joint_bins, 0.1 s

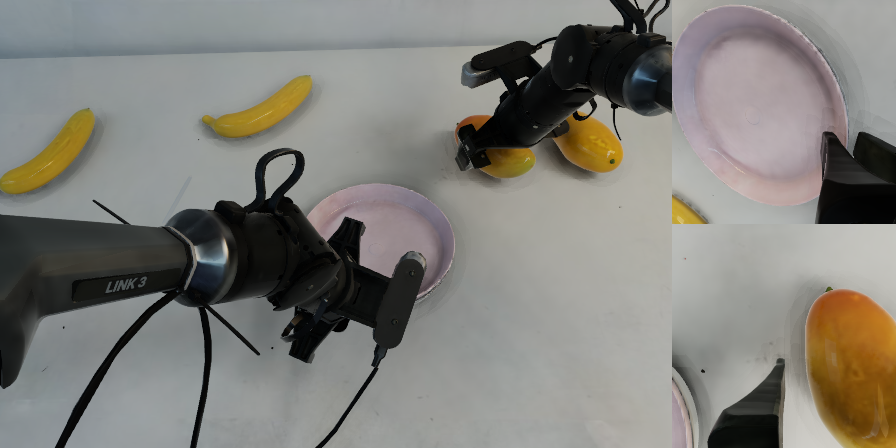R joints 14 136 -111 12 44 -20, 549 -143 35, 39 21 -90, 45 -89 -1, 92. L joints -40 107 -58 19 24 58, 321 57 31, 37 -17 -91, -83 39 -41, 18. Camera 1 42 564, 62 3 -78, 1 -100 -4

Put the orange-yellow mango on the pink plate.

128 129 127 128 128 128 234 128 128 128 128 128 128 47
